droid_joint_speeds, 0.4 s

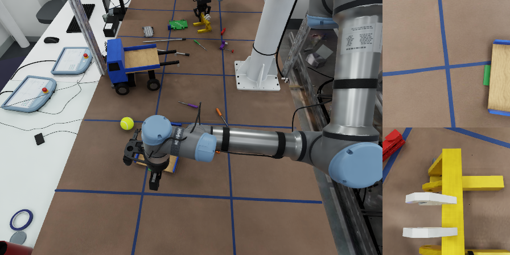R joints 55 -103 93 -44 139 -61, 348 -601 36, -9 24 -97, 94 35 0, 42. L joints -89 -88 -95 -97 -138 -3, 510 793 232, 10 -3 -99, -11 -99 2, 87. Camera 379 1118 998, 2 -57 -82, -100 -3 0

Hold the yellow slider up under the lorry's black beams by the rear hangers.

[0.00, 0.00, -0.01, 0.01, 0.00, 0.00, 0.97, 0.04, 0.04, -0.07, -0.04, 0.01, -0.05, 0.46]
